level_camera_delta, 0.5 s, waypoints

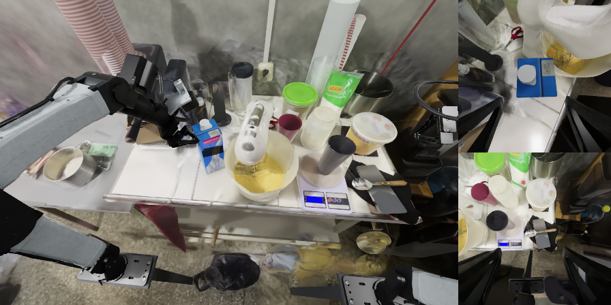R 439 314 259, 4 88 48, 100 0 -9, 98. L -135 408 388, 58 77 25, 41 -1 -91, 98. Camera 626, -4 81 59, 100 4 0

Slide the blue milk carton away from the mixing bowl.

L527528509499500500500
